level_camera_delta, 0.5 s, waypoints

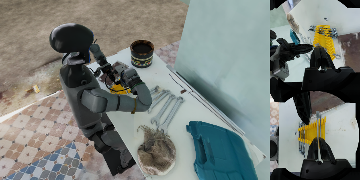R -72 730 620, -28 86 43, 85 2 52, 5. L -123 727 648, 51 57 -65, -20 81 55, 0. Camera 783, 0 78 62, 100 0 0

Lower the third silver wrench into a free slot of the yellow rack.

R496505502500498498495 L494507499498501503500
